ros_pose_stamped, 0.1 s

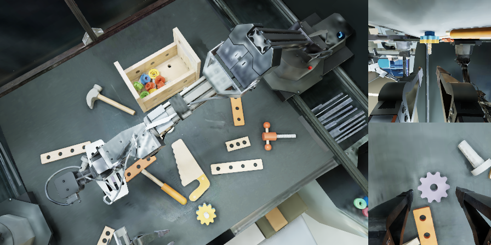R 7 176 41, 4 41 -91, 100 -7 1, 60. L -216 110 79, -12 -98 -17, 99 -12 0, 22. Camera -120 -7 713, 20 -12 -97, -55 -84 -1
right_pose: {position: {x: 0.0068, y: 0.1758, z: 0.0415}, orientation: {x: -0.715, y: -0.666, z: -0.159, w: 0.142}}
right_gripper: {position: 0.0600}
left_pose: {position: {x: -0.2156, y: 0.1095, z: 0.0793}, orientation: {x: 0.571, y: 0.510, z: -0.482, w: 0.426}}
left_gripper: {position: 0.0217}

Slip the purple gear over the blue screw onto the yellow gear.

right_pose: {position: {x: 0.0089, y: 0.1776, z: 0.0424}, orientation: {x: -0.716, y: -0.664, z: -0.161, w: 0.144}}
right_gripper: {position: 0.0612}
left_pose: {position: {x: -0.2157, y: 0.1095, z: 0.0794}, orientation: {x: 0.571, y: 0.510, z: -0.483, w: 0.426}}
left_gripper: {position: 0.0227}
